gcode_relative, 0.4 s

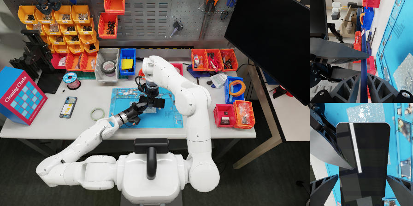R 457 -12 106, -9 2 -100, 98 -16 -9, 79. L 446 26 102, 58 -81 -7, -9 2 -100, 9. Camera -166 -3 1087, 53 -2 -85, -1 -100 1

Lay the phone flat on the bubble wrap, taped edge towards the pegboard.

T1 G91 G1 X-0.1 Y-0.3 Z0.1 A0.4 B0.2 C0.1 S33.3
T2 G91 G1 X0.1 Y0.0 Z0.5 A0.0 B0.0 C0.0 S0.0
